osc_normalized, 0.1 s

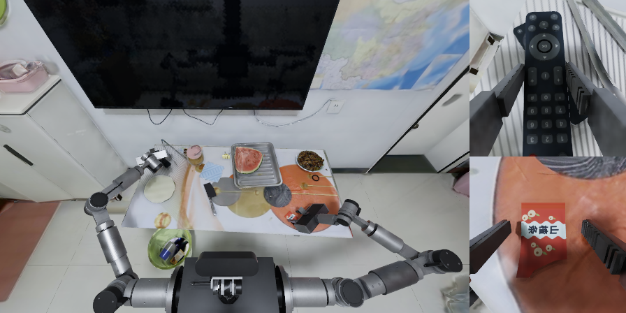R 346 -334 26, 39 35 -85, 67 -74 0, 66. L 711 474 70, 59 21 -78, 35 -94 1, 37. Camera -46 -18 1027, 63 0 -78, 0 -100 0

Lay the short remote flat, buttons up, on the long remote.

[0.000, 0.000, 0.000, 0.000, 0.000, 0.000, -0.44, 0.051, -0.012, -0.049, -0.004, 0.009, 0.035, 1.00]
